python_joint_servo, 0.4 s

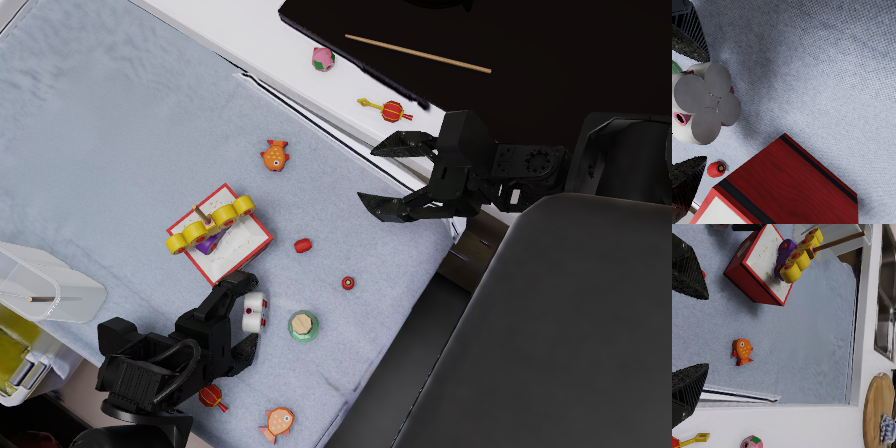R joints 55 -16 -2 -143 -10 29 5, 276 -201 158, 77 24 -59, 27 -96 -3, 59. L joints -16 18 -24 -68 125 60 61, 314 22 24, -14 -60 -79, 43 -75 50, 83. Camera 176 27 926, 12 -19 -97, -84 -55 0
right.servo_j([0.960, -0.281, -0.043, -2.498, -0.174, 0.498, 0.091])
right.gripper.move(0.059)
left.servo_j([-0.287, 0.313, -0.413, -1.190, 2.184, 1.045, 1.064])
left.gripper.move(0.083)

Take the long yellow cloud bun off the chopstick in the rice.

right.servo_j([0.502, -0.599, 0.084, -2.405, -0.226, 0.734, 0.366])
right.gripper.move(0.044)
left.servo_j([-0.287, 0.381, -0.431, -1.264, 2.316, 1.022, 1.136])
left.gripper.move(0.084)
